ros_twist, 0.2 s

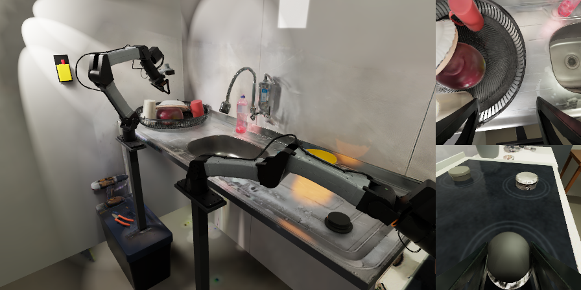R 201 -1029 204, 23 -87 -44, -97 -26 0, 54. L 243 349 365, 51 -5 -86, -9 -100 0, 72. Camera -460 -996 664, 57 72 -39, 78 -62 0

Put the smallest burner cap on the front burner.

right_twist: {linear: {x: 0.001, y: 0.001, z: 0.004}, angular: {x: 0.01, y: 0.01, z: 0.00}}
right_gripper: {position: 0.050}
left_twist: {linear: {x: 0.000, y: 0.000, z: 0.000}, angular: {x: 0.00, y: 0.00, z: 0.00}}
left_gripper: {position: 0.072}
